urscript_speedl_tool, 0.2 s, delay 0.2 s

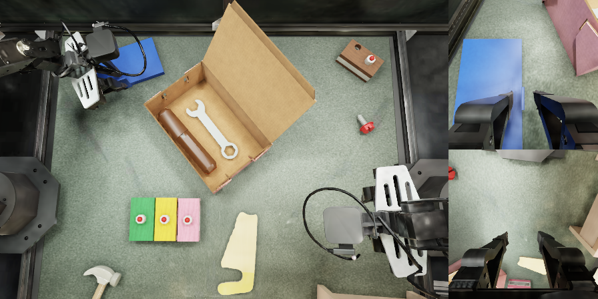R 249 546 -19, -1 100 1, 9 1 -100, 43. L -239 664 279, 50 85 18, 34 0 -94, 23. Camera 712, 0 98 18, 100 0 0

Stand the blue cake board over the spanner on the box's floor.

speedl(in_tool([0.000, 0.000, 0.000, 0.00, 0.00, 0.00]), a=5) # right
rq_move(71) # right
speedl(in_tool([0.000, 0.000, 0.000, 0.00, 0.00, 0.00]), a=5) # left
rq_move(158) # left
